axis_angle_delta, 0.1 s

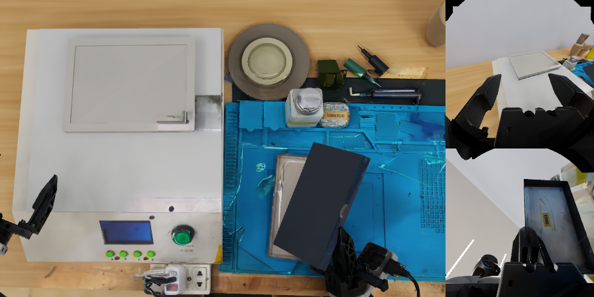R 148 -152 132, 84 20 51, 32 57 -76, 2. L 232 276 230, 90 -36 -26, -36 -93 4, 82. Camera 146 -4 853, 18 3 -98, -1 -100 -3

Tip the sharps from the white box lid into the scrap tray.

right position: -0.1 0.4 -0.1; rotation: 0.02 0.38 0.93 1.4; gripper: 0.0
left position: 0.0 0.0 0.0
